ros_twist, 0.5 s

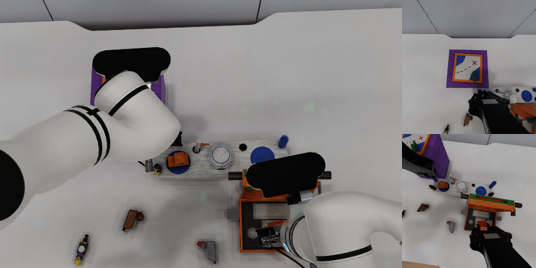R 276 -57 60, 18 3 -98, 14 -99 0, 28. L 428 132 78, 17 0 -98, -3 -100 0, 13. Camera 162 78 931, 31 -2 -95, -8 -100 0

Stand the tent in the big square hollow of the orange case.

right_twist: {linear: {x: 0.000, y: -0.001, z: -0.032}, angular: {x: 0.00, y: 0.00, z: 0.00}}
right_gripper: {position: 0.000}
left_twist: {linear: {x: 0.000, y: 0.000, z: 0.000}, angular: {x: 0.00, y: 0.00, z: 0.00}}
left_gripper: {position: 0.000}
